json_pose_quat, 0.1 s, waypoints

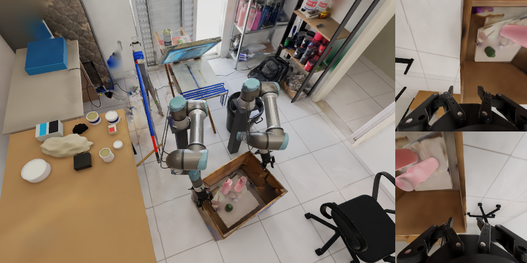R -467 -337 -337, -65 -12 -75, 18 -98 0, 69. L -580 263 -320, -59 -13 -80, 22 -97 0, 69. Camera -933 462 1247, 53 -19 -82, -33 -94 0
{"right": {"position": [-0.467, -0.337, -0.337], "rotation": [0.032, 0.933, 0.082, -0.350], "gripper": 0.069}, "left": {"position": [-0.580, 0.263, -0.320], "rotation": [0.035, 0.942, 0.108, -0.315], "gripper": 0.069}}

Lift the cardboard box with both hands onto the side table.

{"right": {"position": [-0.465, -0.333, -0.355], "rotation": [0.034, 0.936, 0.080, -0.342], "gripper": 0.068}, "left": {"position": [-0.581, 0.273, -0.340], "rotation": [0.037, 0.945, 0.102, -0.309], "gripper": 0.068}}
